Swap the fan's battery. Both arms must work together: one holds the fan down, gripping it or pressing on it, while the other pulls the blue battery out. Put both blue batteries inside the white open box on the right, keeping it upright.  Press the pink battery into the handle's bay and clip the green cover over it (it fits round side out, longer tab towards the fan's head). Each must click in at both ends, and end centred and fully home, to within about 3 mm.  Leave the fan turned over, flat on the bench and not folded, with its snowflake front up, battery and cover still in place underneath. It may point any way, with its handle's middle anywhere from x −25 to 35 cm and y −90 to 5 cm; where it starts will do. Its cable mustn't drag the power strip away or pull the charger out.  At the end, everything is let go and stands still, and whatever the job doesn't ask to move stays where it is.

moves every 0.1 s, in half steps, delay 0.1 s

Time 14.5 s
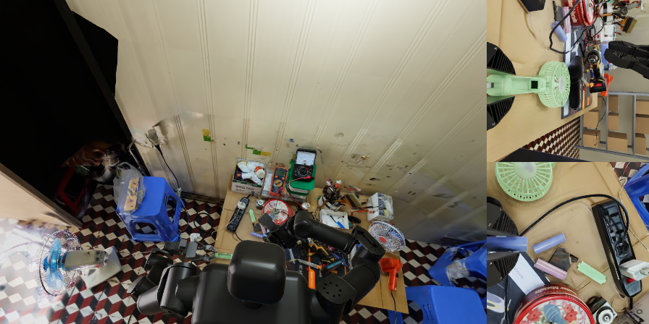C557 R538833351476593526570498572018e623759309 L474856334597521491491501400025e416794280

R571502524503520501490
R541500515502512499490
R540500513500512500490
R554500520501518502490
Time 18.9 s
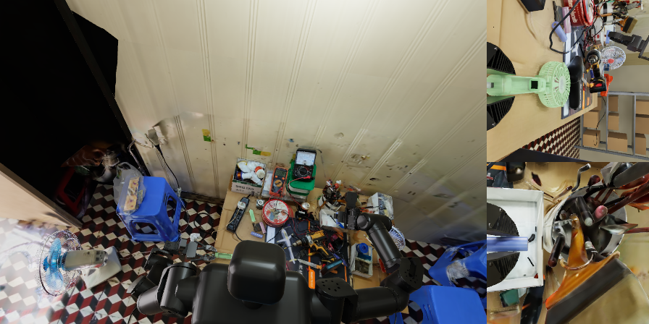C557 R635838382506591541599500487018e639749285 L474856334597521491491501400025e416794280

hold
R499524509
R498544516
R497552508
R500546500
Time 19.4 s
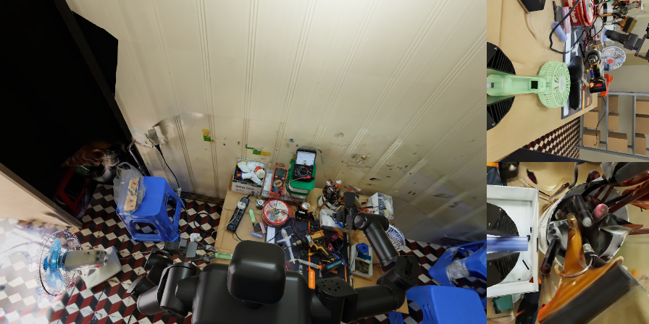C557 R635843384505591541599500487018e637751287 L474856334597521491491501400025e416794280

R503540497
R501524497
R500520496
R501520497
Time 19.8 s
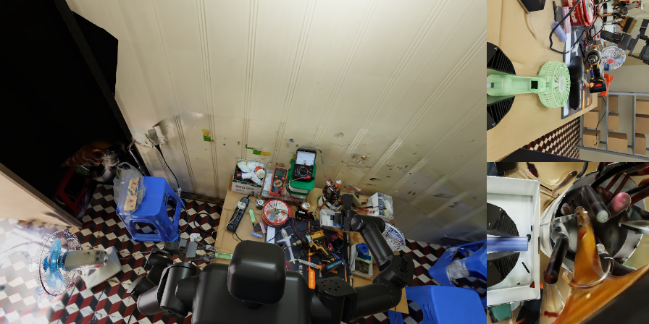C557 R635849385505591541599500487018e636754289 L474856334597521491491501400025e416794280

R500522496
R501518497
R499516498
R499514498
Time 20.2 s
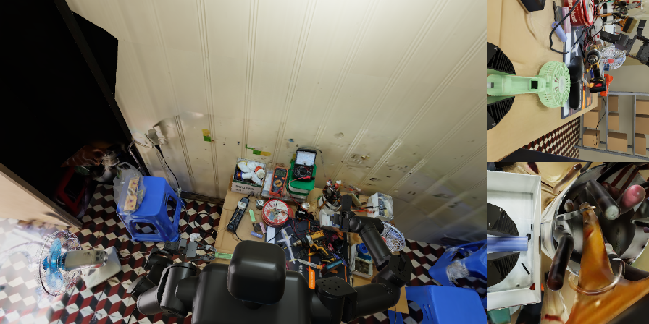C557 R635852384505591541599500487018e635756289 L474856334597521491491501400025e416794280

R501514497
R501514497
R500514496
R499508498500500500514
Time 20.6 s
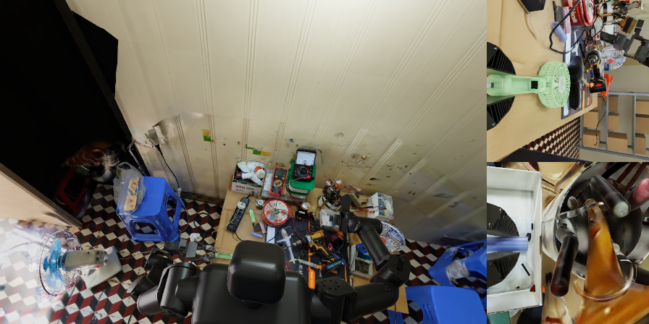C557 R635854384506591541599500487018e635757290 L474856334597521491491501400025e416794280

R501504497500500500507
R501504497500500500505
R501504497
hold
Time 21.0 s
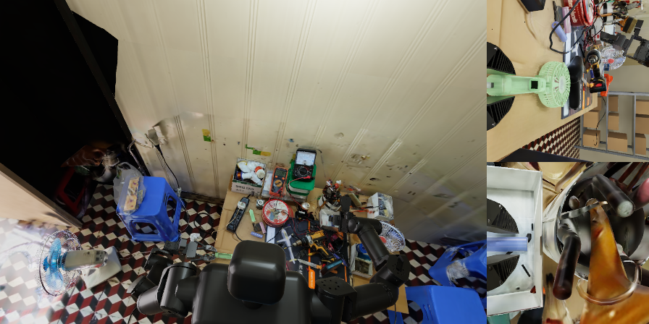C557 R635855384505591541599500487024e635757290 L474856334597521491491501400025e416794280

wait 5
R499454492
R498410486
R492392492
R479400492504496498500
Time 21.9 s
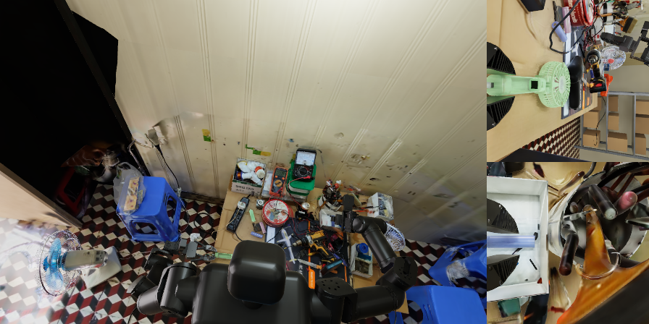C557 R635847382506592540599500486024e637753287 L474856334597521491491501400025e416794280

R455432491503492497500
R438458492502490495500
R440480493501492497500
R445488493503492497500
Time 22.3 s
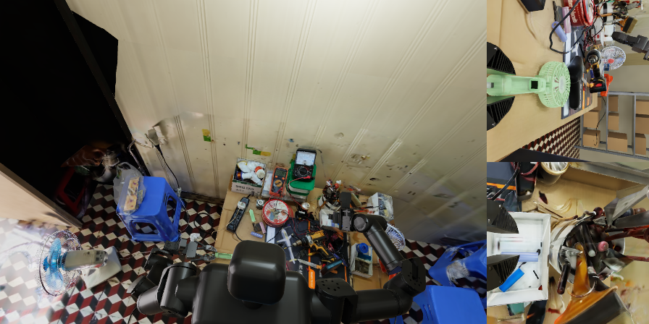C557 R628833379507591541599497490024e640746283 L474856334597521491491501400025e416794280

R436494492502492495500
R422496490502490495500e493526503
R448498494501492497500e493522503
R450498495501492497500
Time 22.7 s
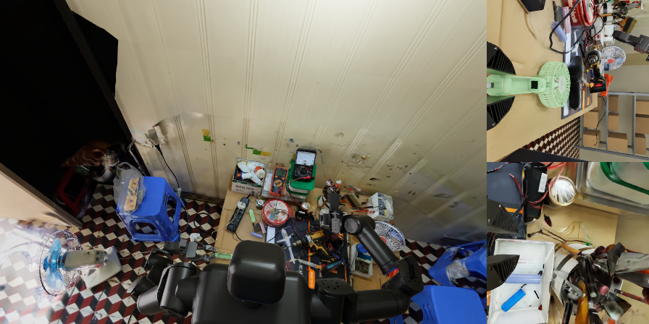C557 R614832378508590543600493496024e639749283 L474856334597521491491501400025e416794280

R441494494502492495500
R420496490501490497500
R451500492501494497500
R449500493501492497500
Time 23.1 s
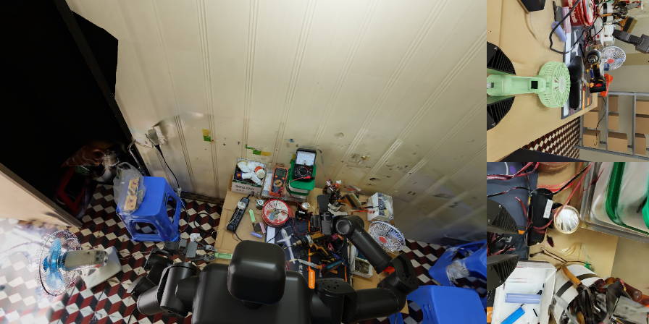C557 R603831376509589545599490501024e638753285 L474856334597521491491501400025e416794280

R438498492502492495500
R420498490500490496500
R449498493499492498500
R452496494501492497500
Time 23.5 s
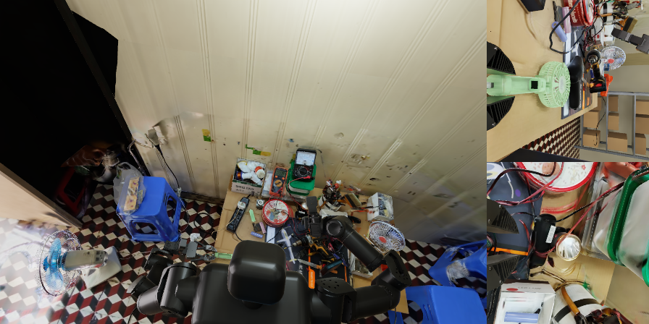C557 R592831375510589545599486506024e635757288 L474856334597521491491501400025e416794280

R440494493502492495500
R420496490500488496500
R450496495501492497500e479530513
R452496494501494497500e477530512
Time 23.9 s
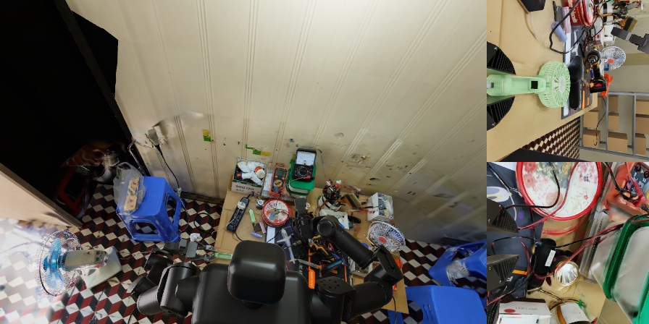C557 R581830373511588547598482511024e632761291 L474856334597521491491501400025e416794280

R440496493502494495500
R422498490503488497500
R452498494501492497500
R454496493501494497500
